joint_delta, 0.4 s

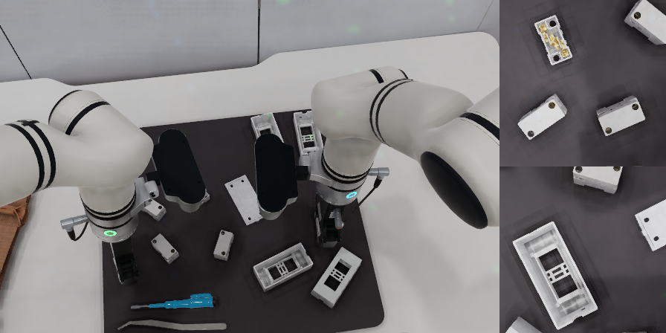R joints 97 114 -62 35 -157 -44 104, 372 -111 19, 0 0 -100, 100 -8 0, 36. L joints -76 -96 -10 -50 -97 60 209, 348 178 36, -4 13 -99, -97 -23 1, 35. Camera 92 34 789, 45 -6 -89, -13 -99 0

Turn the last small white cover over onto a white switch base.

R500500500500500500500465 L503504501496503497503513
